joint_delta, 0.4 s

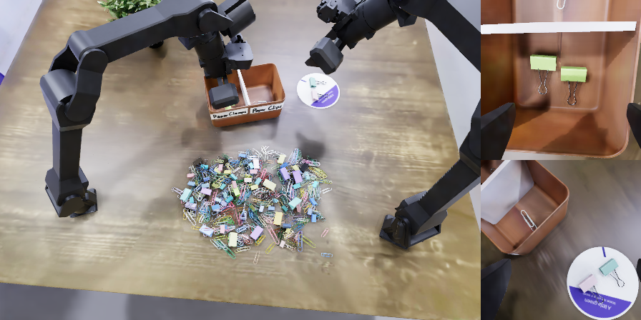R joints -41 105 103 -62 -16 -30, 369 -162 210, 25 44 -86, 87 -50 0, 86. L joints 21 125 118 -75 1 24, 307 61 124, 9 -13 -99, -95 -32 -5, 75. Camera -108 -23 678, 37 4 -93, 9 -100 0

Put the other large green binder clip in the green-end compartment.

R500500500500500500499 L544304284616555441511
